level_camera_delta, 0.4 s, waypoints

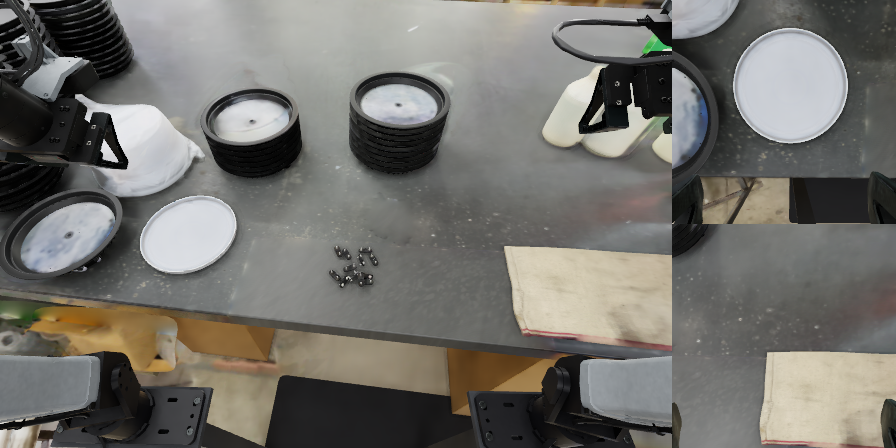R 351 261 343, 2 88 47, 100 -1 -4, 98. L -336 305 342, 4 93 37, 100 -1 -10, 82. Camera 577, -1 80 60, 100 2 0

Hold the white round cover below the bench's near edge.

L539604492480554514466
